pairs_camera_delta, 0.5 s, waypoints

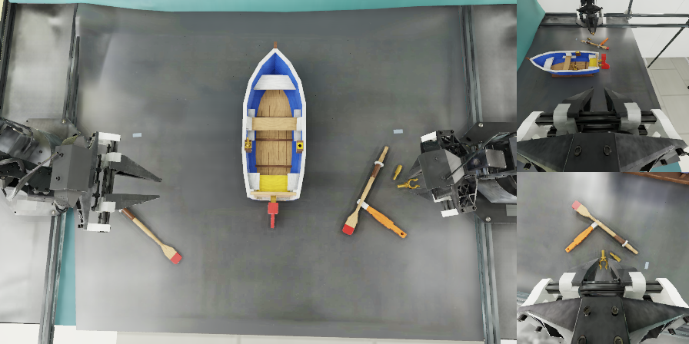R 302 22 772, -44 25 86, -19 -97 18, 20. L -176 26 650, 86 13 49, -5 98 -18, 22. Camera 816, -3 -18 -98

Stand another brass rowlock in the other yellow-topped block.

R: position x=-5 y=-2 z=-10 rotation rx=-1.0 ry=+0.0 rz=+1.6 grip=-20 | L: position x=+0 y=+0 z=+0 rotation rx=-0.1 ry=+0.0 rz=+0.0 grip=+1
